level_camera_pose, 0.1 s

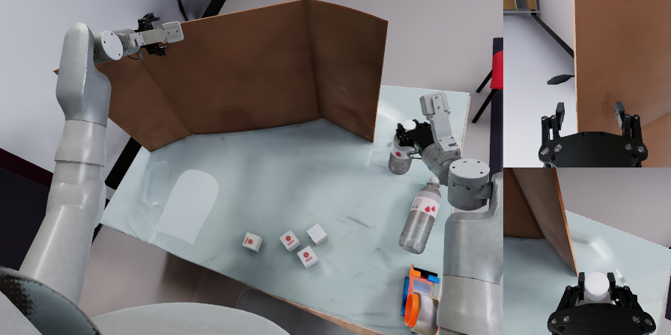R 206 704 446, -11 46 88, 99 2 12, 30. L -416 448 727, 10 55 83, -7 84 -54, 69. Camera 919, -26 84 47, 95 30 0
R552676361489546588599502512030 L396612432510555583493584446069

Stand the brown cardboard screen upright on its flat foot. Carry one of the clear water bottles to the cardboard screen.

R541668362480544588598501521025 L394610421510554583494584446069
